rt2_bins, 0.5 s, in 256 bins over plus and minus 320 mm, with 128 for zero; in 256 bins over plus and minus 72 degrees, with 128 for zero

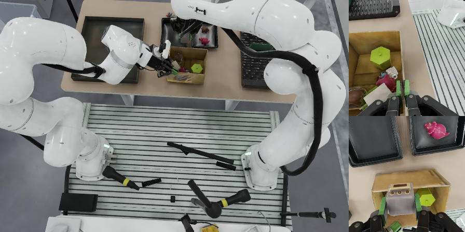R 495 -9 156, -8 0 -100, -8 -100 0, 41. L 343 30 95, -6 -76 -64, -100 7 0, 3. Camera -203 7 988, 34 1 -94, 5 -100 0

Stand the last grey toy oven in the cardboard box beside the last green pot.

0 110 114 106 128 128 131 162 128 128 128 128 128 128 255
